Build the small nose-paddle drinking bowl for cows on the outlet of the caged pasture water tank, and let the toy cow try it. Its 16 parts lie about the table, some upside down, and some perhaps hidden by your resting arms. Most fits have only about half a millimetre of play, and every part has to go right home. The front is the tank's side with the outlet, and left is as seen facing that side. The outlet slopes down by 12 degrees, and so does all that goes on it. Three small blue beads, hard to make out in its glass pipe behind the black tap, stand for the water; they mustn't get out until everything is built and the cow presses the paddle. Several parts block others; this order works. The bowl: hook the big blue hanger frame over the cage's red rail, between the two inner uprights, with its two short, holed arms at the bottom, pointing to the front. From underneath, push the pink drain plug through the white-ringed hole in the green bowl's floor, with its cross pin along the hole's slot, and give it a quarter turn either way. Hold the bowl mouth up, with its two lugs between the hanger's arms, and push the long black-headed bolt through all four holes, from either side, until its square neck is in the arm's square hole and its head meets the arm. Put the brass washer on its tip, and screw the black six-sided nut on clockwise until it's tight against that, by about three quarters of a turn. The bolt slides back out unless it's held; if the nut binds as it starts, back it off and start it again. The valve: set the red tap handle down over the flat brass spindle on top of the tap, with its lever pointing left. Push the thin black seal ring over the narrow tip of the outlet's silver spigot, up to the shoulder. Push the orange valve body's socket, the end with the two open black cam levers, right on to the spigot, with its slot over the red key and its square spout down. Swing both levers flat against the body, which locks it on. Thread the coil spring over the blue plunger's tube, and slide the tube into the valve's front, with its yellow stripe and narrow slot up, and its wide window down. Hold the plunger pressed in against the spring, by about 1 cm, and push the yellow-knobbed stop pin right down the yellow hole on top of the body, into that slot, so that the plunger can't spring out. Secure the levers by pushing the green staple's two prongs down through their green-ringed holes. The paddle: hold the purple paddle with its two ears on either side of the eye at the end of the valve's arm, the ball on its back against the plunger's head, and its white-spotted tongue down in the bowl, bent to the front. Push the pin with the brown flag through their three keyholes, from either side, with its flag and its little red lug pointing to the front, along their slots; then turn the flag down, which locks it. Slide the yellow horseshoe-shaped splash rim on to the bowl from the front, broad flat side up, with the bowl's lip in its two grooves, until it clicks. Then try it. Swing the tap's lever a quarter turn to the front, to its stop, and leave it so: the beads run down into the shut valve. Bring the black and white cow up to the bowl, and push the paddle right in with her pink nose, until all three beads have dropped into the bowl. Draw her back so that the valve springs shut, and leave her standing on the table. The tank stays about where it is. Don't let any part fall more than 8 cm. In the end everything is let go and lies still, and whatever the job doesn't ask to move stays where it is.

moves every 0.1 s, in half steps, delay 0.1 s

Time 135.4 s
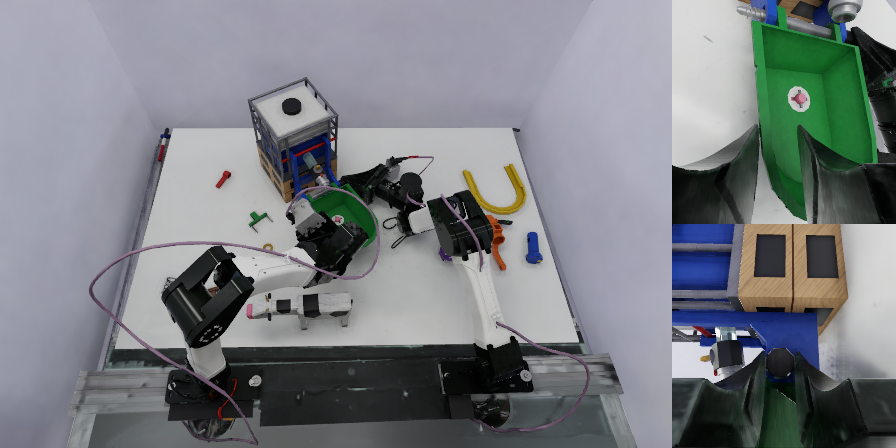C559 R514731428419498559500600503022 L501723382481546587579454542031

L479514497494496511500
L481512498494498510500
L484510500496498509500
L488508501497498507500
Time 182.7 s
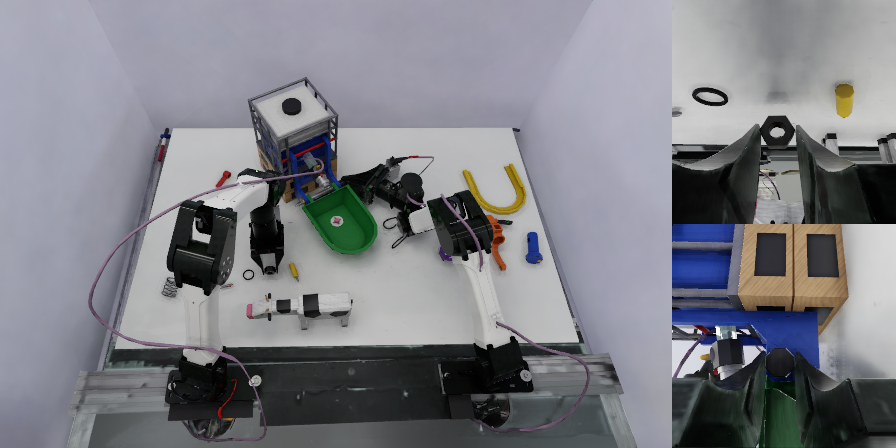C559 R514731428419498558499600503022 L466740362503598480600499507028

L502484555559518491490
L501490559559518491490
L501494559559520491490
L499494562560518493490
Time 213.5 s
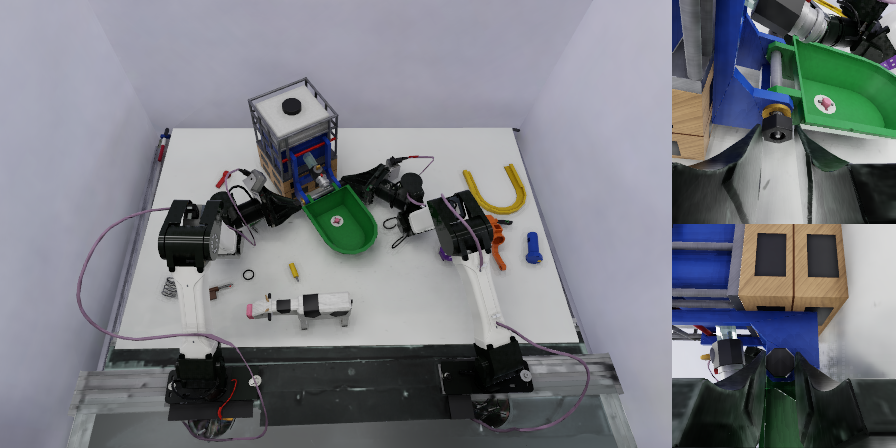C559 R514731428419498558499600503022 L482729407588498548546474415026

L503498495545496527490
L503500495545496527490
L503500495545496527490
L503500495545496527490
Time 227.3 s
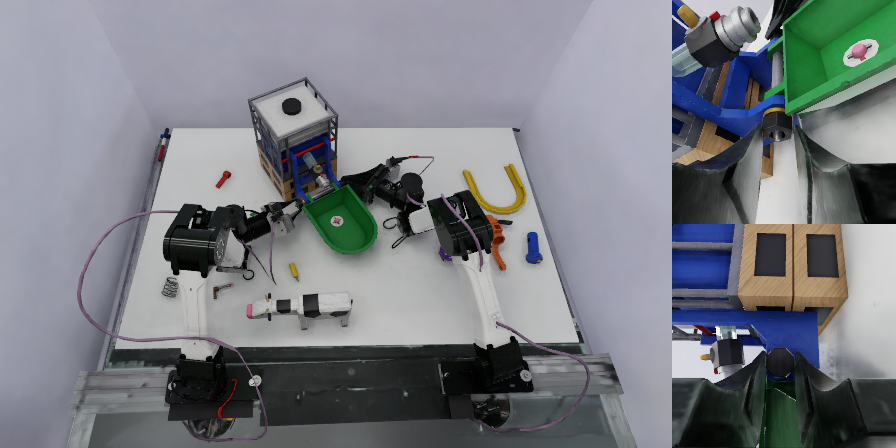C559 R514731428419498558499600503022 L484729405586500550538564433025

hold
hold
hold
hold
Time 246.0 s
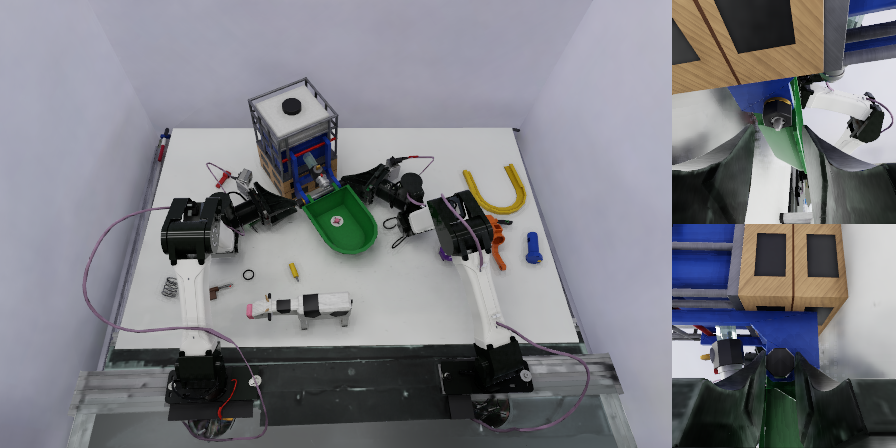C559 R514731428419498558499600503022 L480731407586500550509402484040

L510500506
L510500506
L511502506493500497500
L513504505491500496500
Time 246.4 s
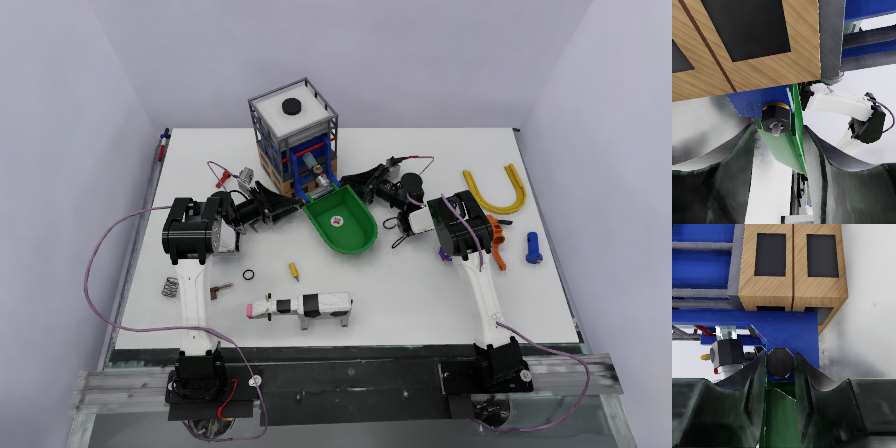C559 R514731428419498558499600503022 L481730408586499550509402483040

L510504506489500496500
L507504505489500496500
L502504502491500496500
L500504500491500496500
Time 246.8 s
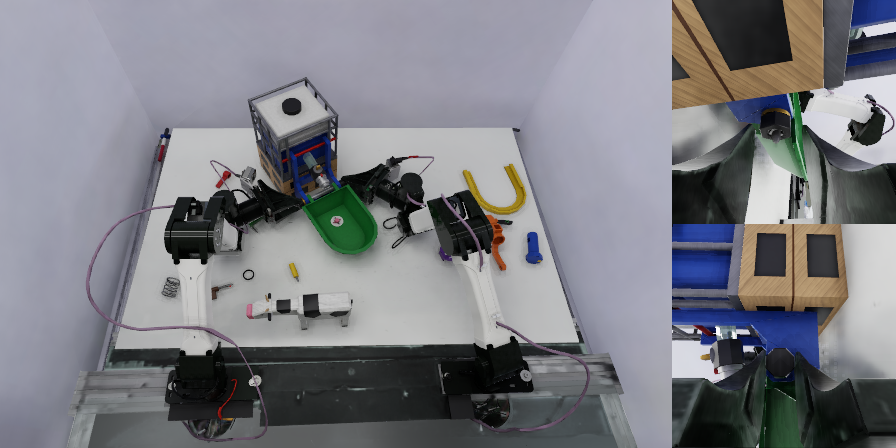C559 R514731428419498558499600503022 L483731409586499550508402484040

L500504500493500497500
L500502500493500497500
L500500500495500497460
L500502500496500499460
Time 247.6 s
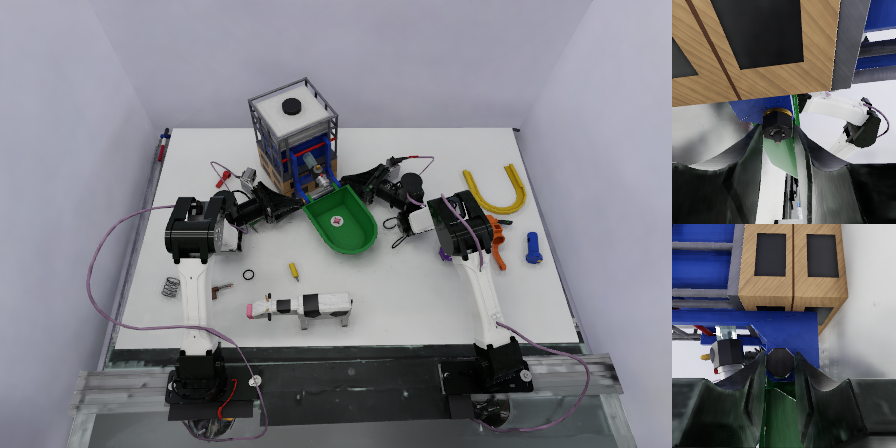C559 R514731428419498558499600503022 L483731409586500550507401488025

L502498498514500507490
L502498498526500517490
L502496498538500524490
L502496498545500529490
L502496498548498530490
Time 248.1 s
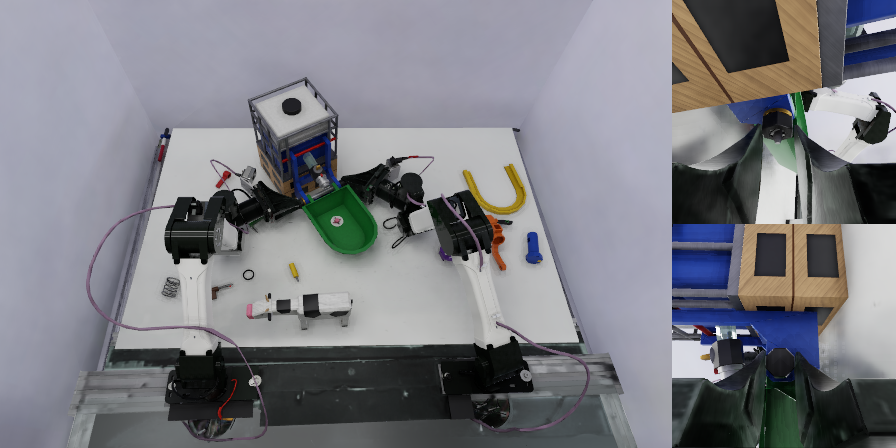C559 R514731428419498558499600503022 L483731409587499550513404475025

L501496496550498532490
L501496496550496532490
L501496496550496532490
L501498496536496525490
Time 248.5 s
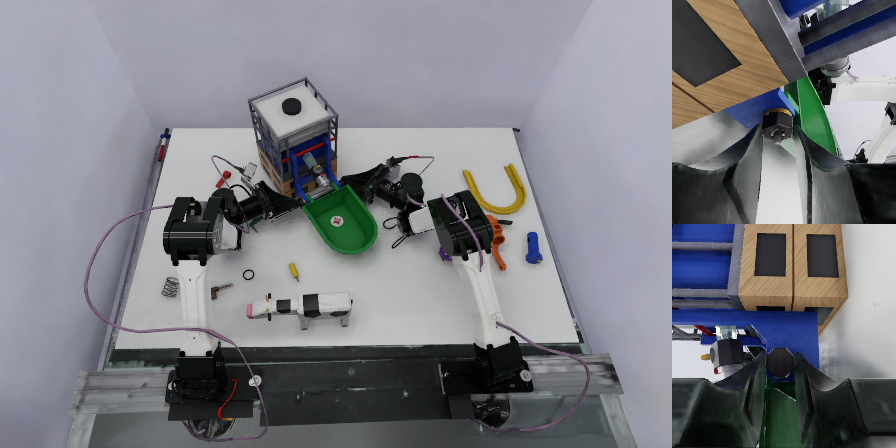C559 R514731428419498558499600503022 L483730409587499549524414455025

L501500496525496519490
L502500498515496513490
L502500498510496510490
L500500498508496507490
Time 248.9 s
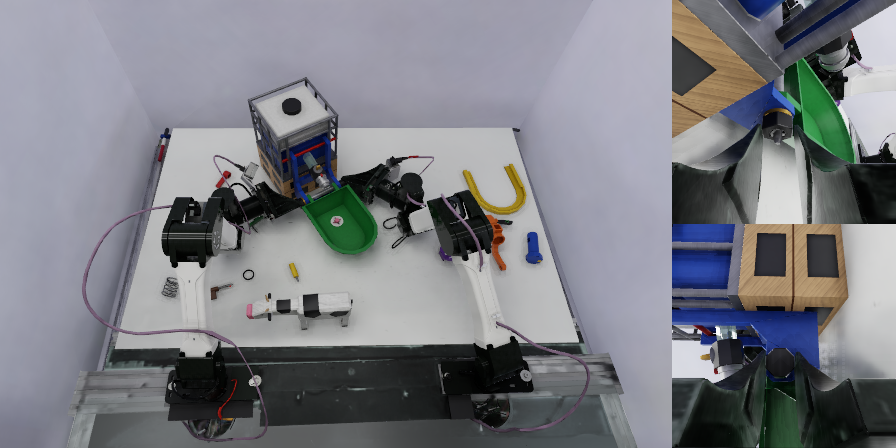C559 R514731428419498558499600503022 L483730409587499549528419449025

L502500498508496507490
L500500498505498505490
hold
L501500496512500510490
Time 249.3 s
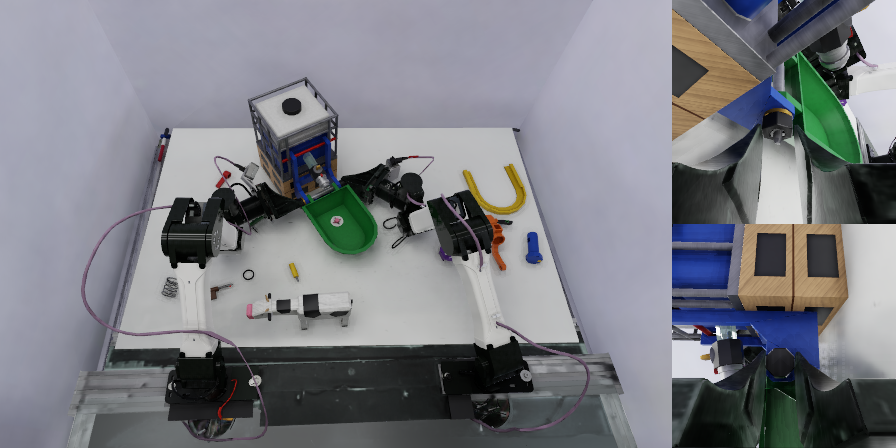C559 R514731428419498558499600503022 L483730409586500550532422446025

L503500493524500515490
L501498496533500521490
L501498496540500524490
L501498496544500525490
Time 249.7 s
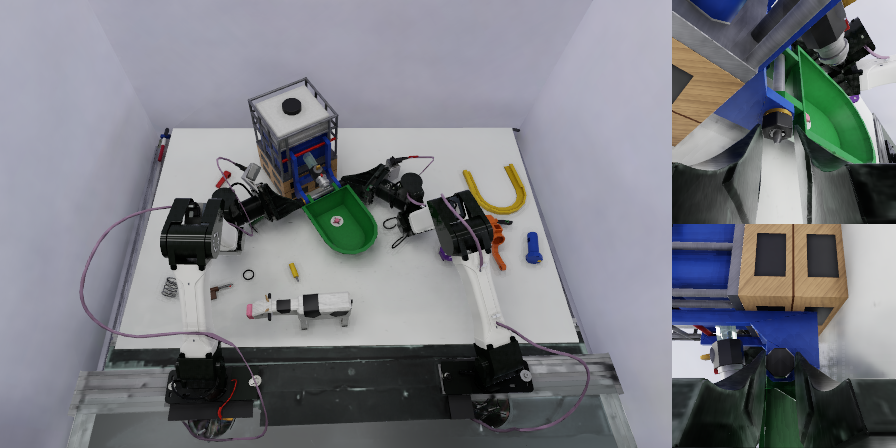C559 R514731428419498558499600503022 L483729408586501551538432437025

L501498496547500526490
L501498496552502530490
L503498495556504533490
L503500495547504526490
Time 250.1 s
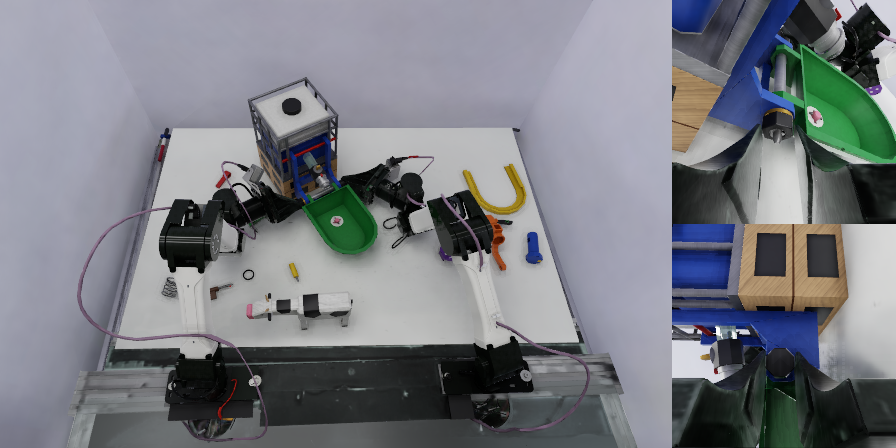C559 R514731428419498558499600503022 L483729408585501553545447428026

L503500495537504520490
L503500497528506514490
L502502498523506511490
L502502498518506508490
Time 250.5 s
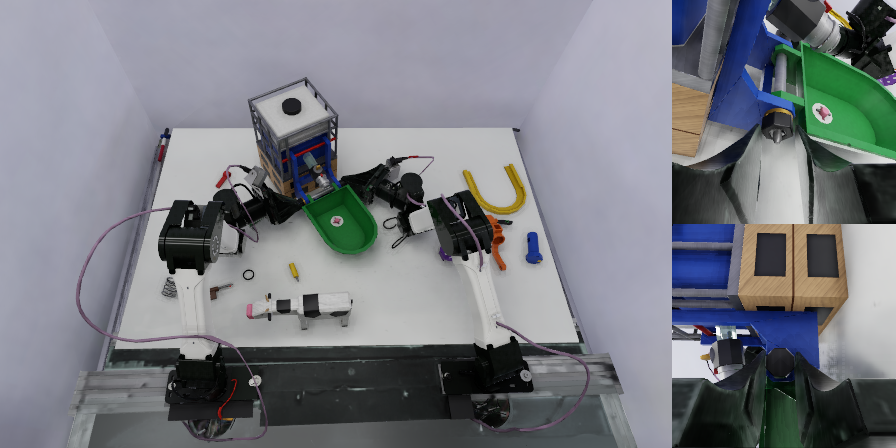C559 R514731428419498558499600503022 L483729408585502553548455424027

L502502498518506508490
L502502498516504507490
L502502498513504505490
L502502498509502502490
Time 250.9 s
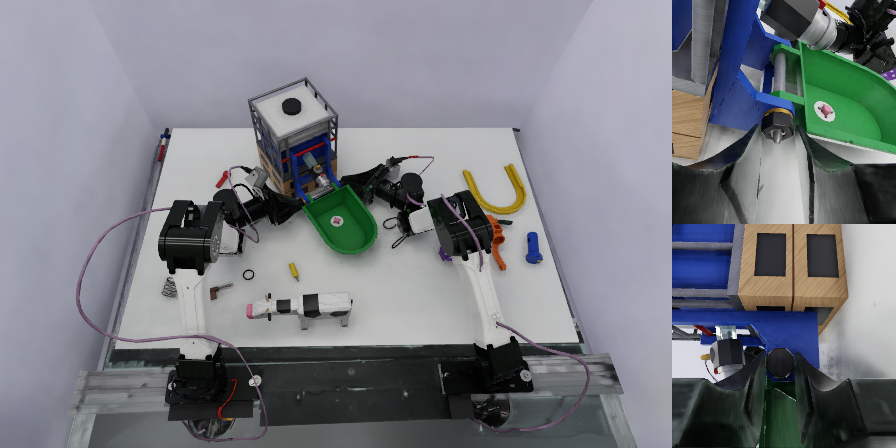C559 R514731428419498558499600503022 L483729408586501551548461421027

hold
hold
hold
hold
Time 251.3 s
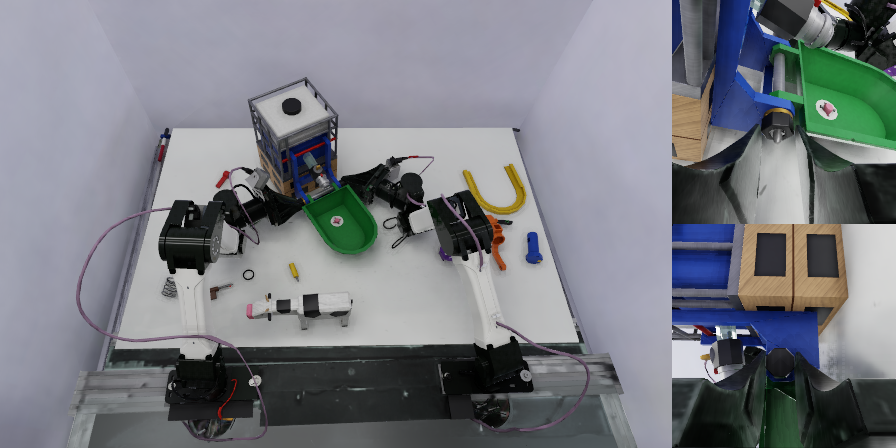C559 R514731428419498558499600503022 L483729408586500551548464420027

hold
hold
hold
hold
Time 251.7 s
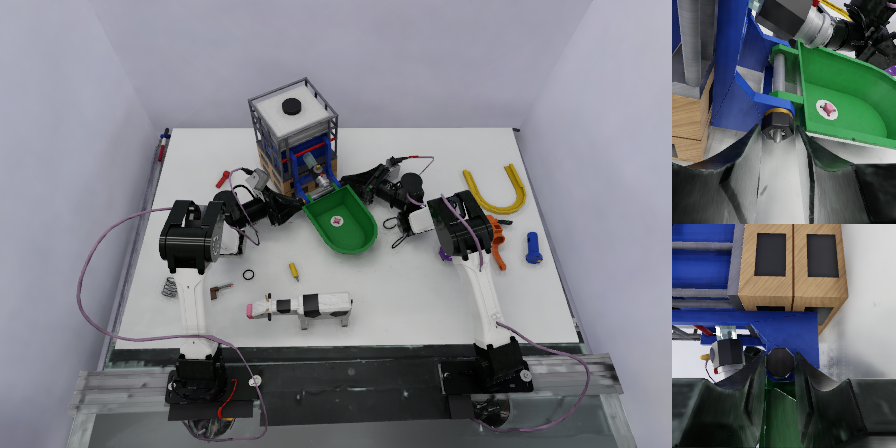C559 R514731428419498558499600503022 L483729408586500551548465419027

L500500500496500499515
L500502500496500499515
L500502500496500499515
L502498498491502496500
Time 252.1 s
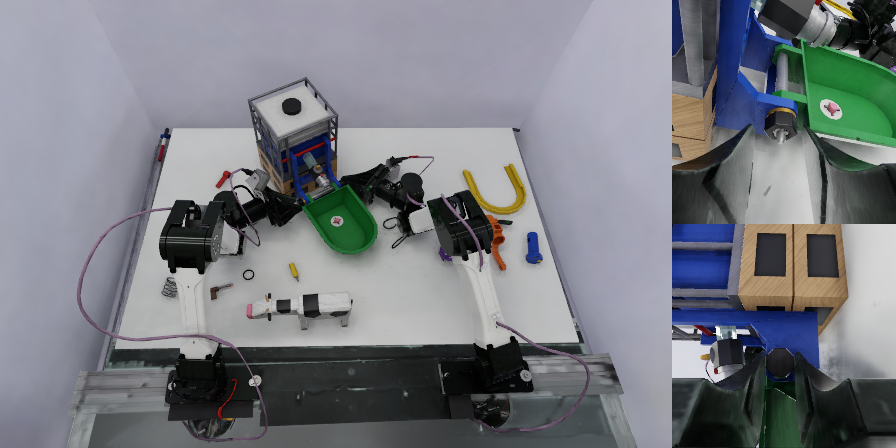C559 R514731428419498558499600503022 L483730408585500552549467419041

L503494495491502496500
L503494495491502496500
L503494495493502495500
L492494492493502497500
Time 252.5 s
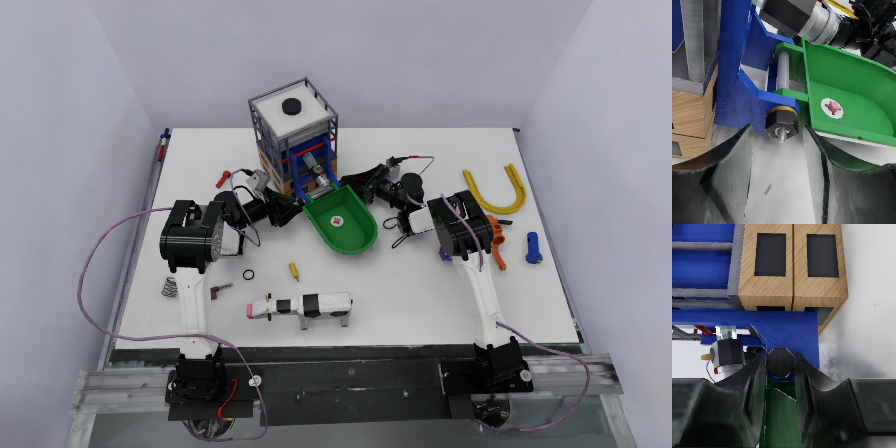C559 R514731428419498558499600503022 L483730408585500552549466420041

L480494484495504497500
L464494475
L451494466
L457488475
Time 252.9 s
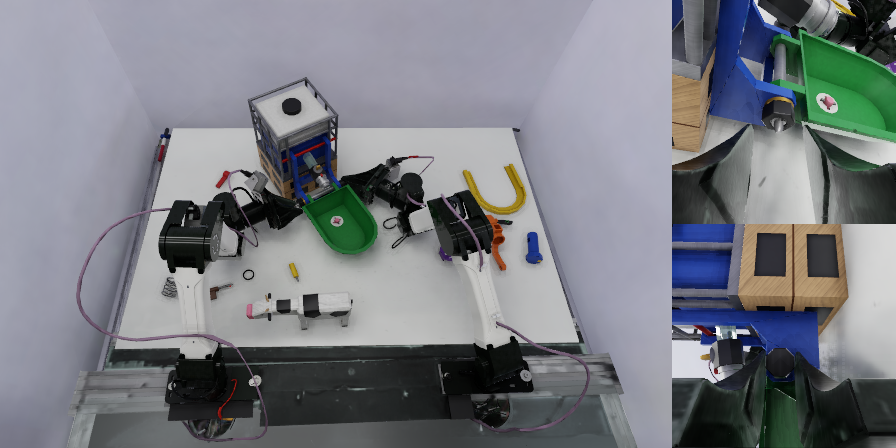C559 R514731428419498558499600503022 L481732404587503550547460421042

L470476492511498502500
L484466503515498501500
L489466507515498501500
R500500500500500500520 L489470507513496501500
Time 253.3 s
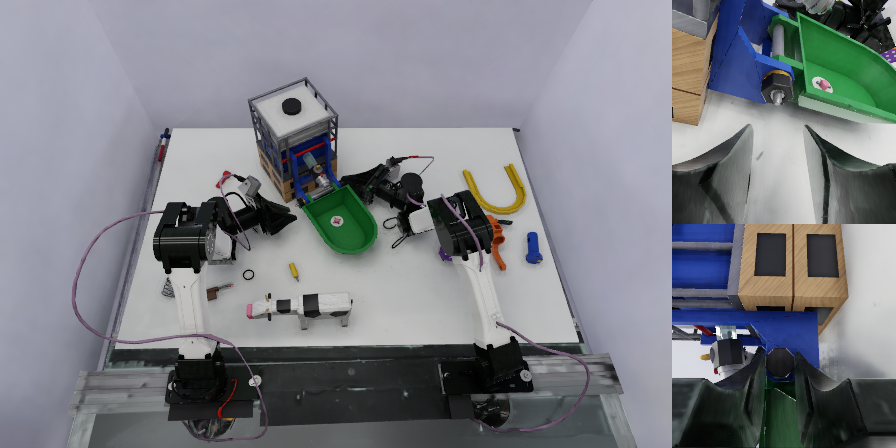C559 R514731428419498558499600503022 L479733403587503549546458421042

R500500498500500500520 L489470507513496501500
R500500500500500500519 L489474507513496501500
L489482507511496502500
L491494506504496501500
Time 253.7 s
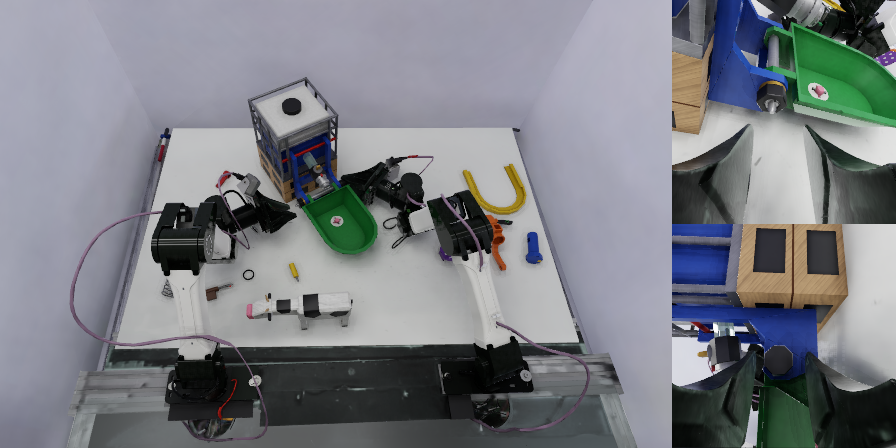C559 R514731428418498557500600504041 L478729403587500549546463419042

R501498504 L495504503
R501498504 L498504502
R513496505 L498504502
R526494505 L500504500
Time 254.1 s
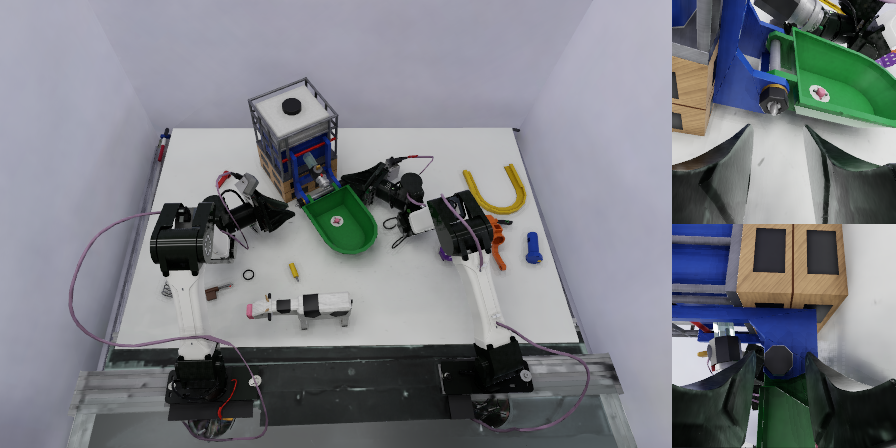C559 R514731428418498557500600504041 L478729403587500550546463419042

R538492506
R547484508
R558470512
R564460512
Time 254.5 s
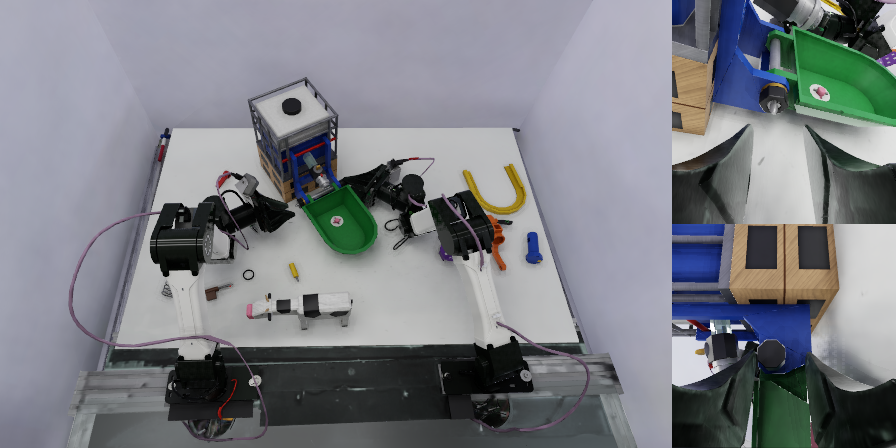C559 R517733427418500557500600501041 L478729403587500550546463419042

R554452511
R543442509
R528434508507500503500
R520428506509498502500
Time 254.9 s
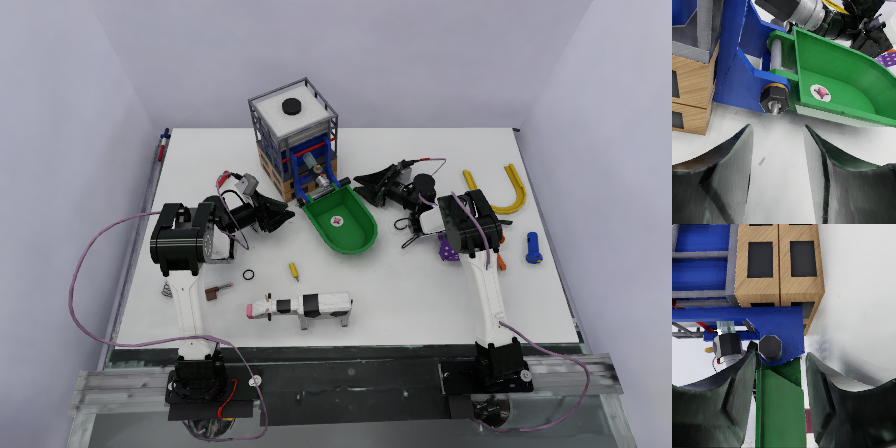C559 R523733428419501558500600499041 L477729403586500550547463420042

R515428505509498502500
R520432506509500502500
R522438505507500503500
R522440505506500501500
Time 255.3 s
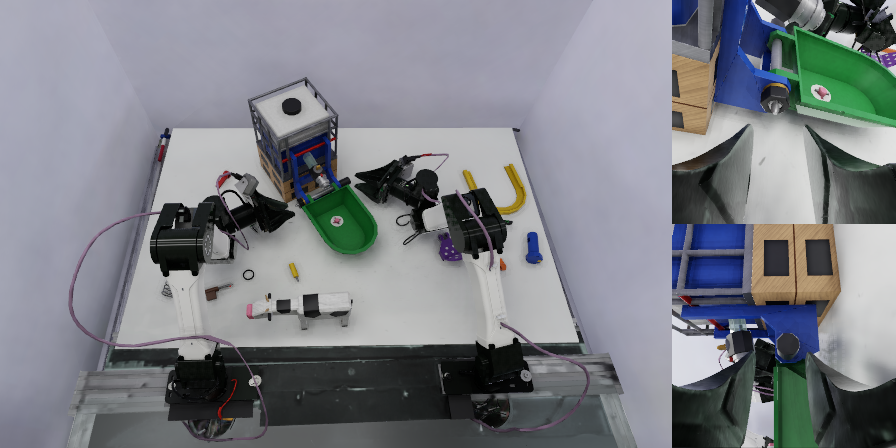C559 R524728428418500557500600500041 L477729403586500550547463420042

R520444506506500501500
R518446506509502502500
R516450507509502502500
R514456507509502502500
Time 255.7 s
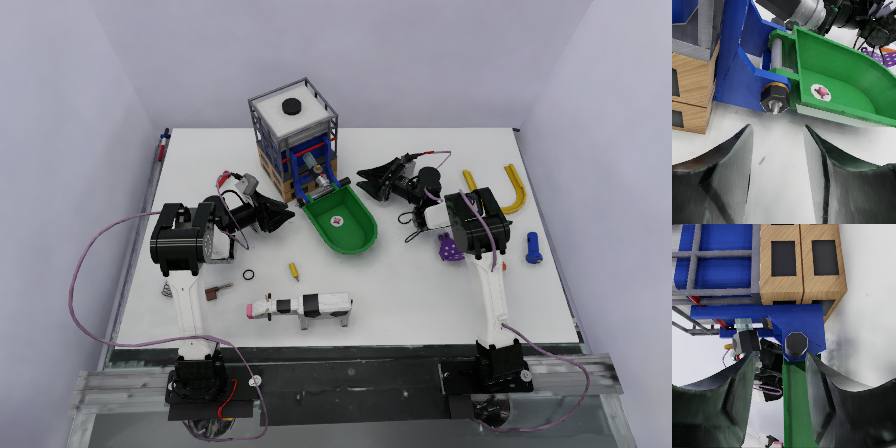C559 R525727428418501557500600499041 L477729403586501550547463420042

R514456507509502502500
R514456507509502502500
R514456507509502502500
R514458507509502502500
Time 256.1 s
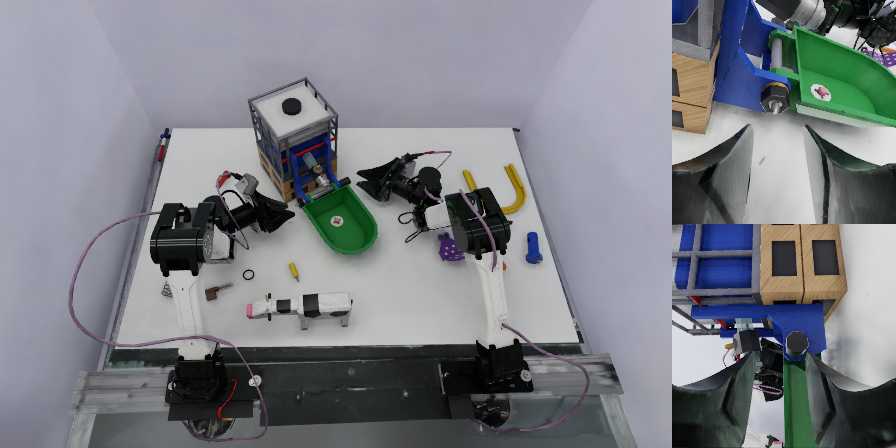C559 R525725428418500557500600500041 L477729403586501550547463420042

R509468504506500501500
R502484502
hold
R498508498
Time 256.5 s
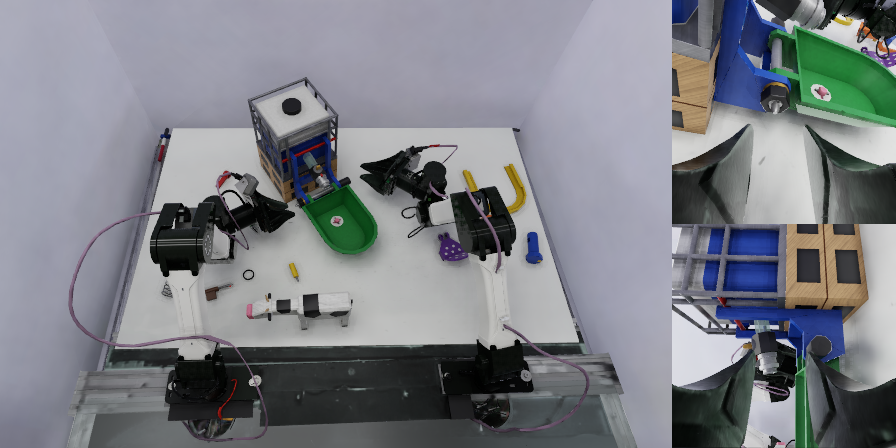C559 R527720429418497558499600503041 L477729403586501550547463420042

R498508498
R498508500
R498508500
R498506500
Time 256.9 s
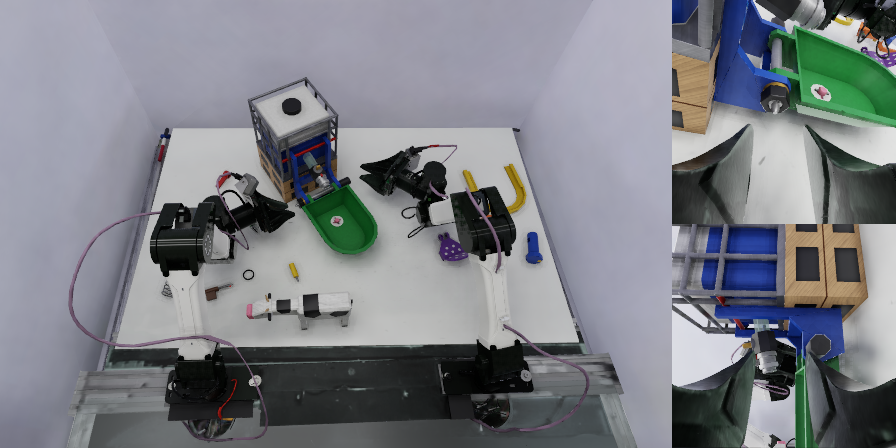C559 R527720429418498557499600503041 L477729403586501550547463420042

R498506500
R498506500
R498506500
R498506500
R498504500 L492500493485498499500
R498504500 L487500487470494496500
R498504500 L483500479458490495500
R498504500 L479498478451488492500
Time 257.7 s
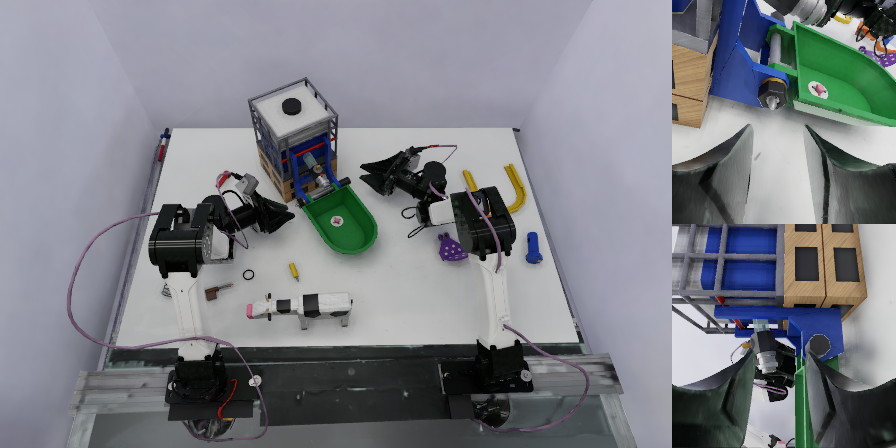C559 R527720429418498557499600503041 L477729401586504551548456424042

R498504500 L474506477445484492500
R498504500 L474514475441484491500
R498504500 L475520473438482489500
R500504500 L477520472438482489500
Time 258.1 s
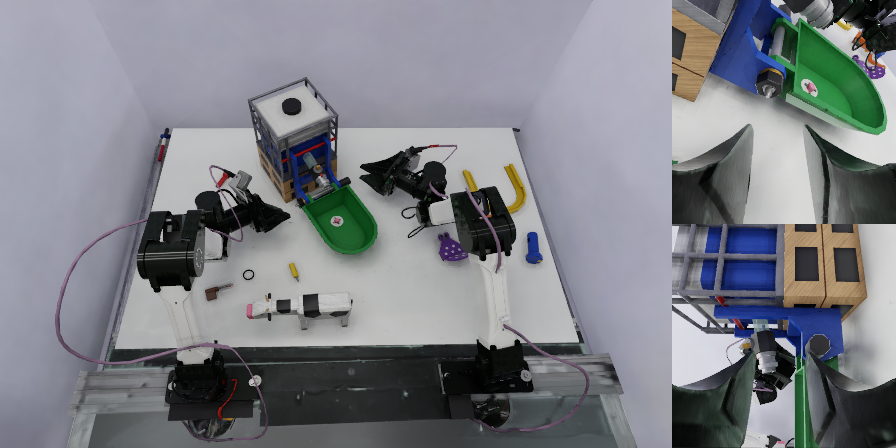C559 R527720429418498557500600503041 L473727399582514555551439439042

L477518470438480489500
R500504502 L477518468439480491500
L477516468441478491500
L476516466441478491500
